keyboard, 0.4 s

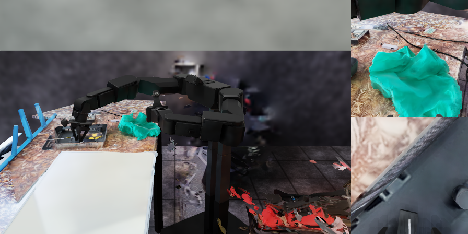R -480 672 1524, -15 97 -18, -78 0 63, 29. L -114 513 1486, -39 17 90, 92 0 40, 28. Base. Camera 709, 0 34 94, 100 0 0

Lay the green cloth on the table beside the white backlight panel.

R> d5 r68 w9 k1 j2 L> a1 B 0 0 0.1
